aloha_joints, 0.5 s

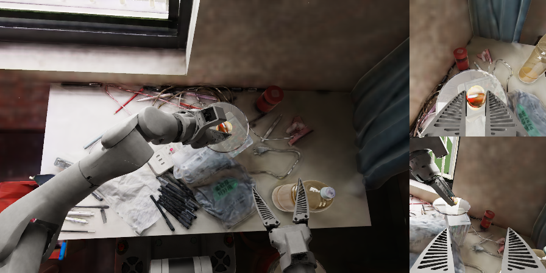R joints -129 -12 8 -163 -7 -16 -3, 344 -251 259, 94 2 -35, 13 -94 31, 119. L joints 2 31 51 -108 -32 65 -34, 528 -119 215, 20 -67 -72, -96 -29 -1, 42. Camera 300 69 1020, 24 -15 -96, -4 -99 15
[0.039, 0.535, 0.885, -1.890, -0.566, 1.128, -0.590, 0.35, -2.256, -0.205, 0.143, -2.853, -0.117, -0.286, -0.049, 0.99]

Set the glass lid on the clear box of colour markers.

[-0.141, 0.420, 1.068, -1.678, -0.518, 1.046, -0.732, 0.26, -2.256, -0.205, 0.143, -2.853, -0.117, -0.286, -0.049, 0.99]
